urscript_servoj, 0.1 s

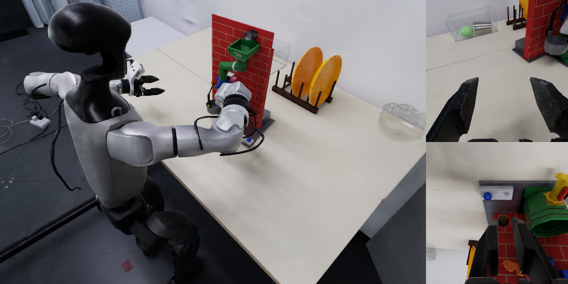R joints -86 -46 69 18 -48 -50 54, 368 -84 84, 43 6 -90, -19 98 -2, 14. L joints 36 68 12 -35 -52 -2 9, 261 230 121, 95 -19 -26, -23 -96 -14, 60. Camera -118 -534 683, 44 54 -72, 77 -64 0
servoj([-1.4944, -0.8027, 1.2090, 0.3186, -0.8405, -0.8777, 0.9369]) # right
rq_move(214) # right
servoj([0.6345, 1.1823, 0.2036, -0.6059, -0.9096, -0.0398, 0.1524]) # left
rq_move(76) # left

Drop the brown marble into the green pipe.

servoj([-1.6326, -0.8530, 1.2410, 0.3745, -0.4156, -1.0232, 1.2239]) # right
rq_move(255) # right
rq_move(75) # left
